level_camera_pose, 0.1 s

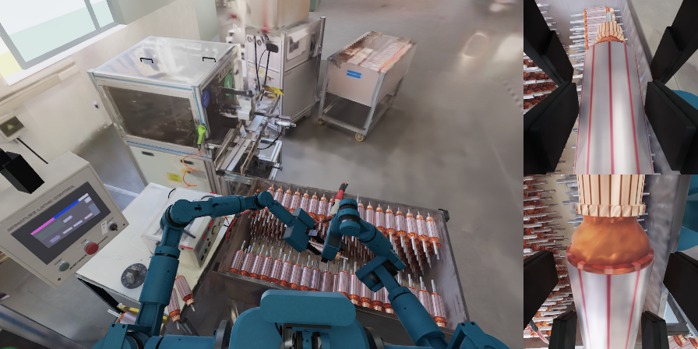R 237 967 524, -7 100 2, -37 0 -93, 72. L 205 953 538, 69 66 -28, -38 1 -92, 46. Camera 1202, -1 71 70, 100 2 0
R559742381493600502463500407072 L551738384569566472462501408046

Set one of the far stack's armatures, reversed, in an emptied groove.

R559742381493600502463500407032 L551738384569566472462501408000
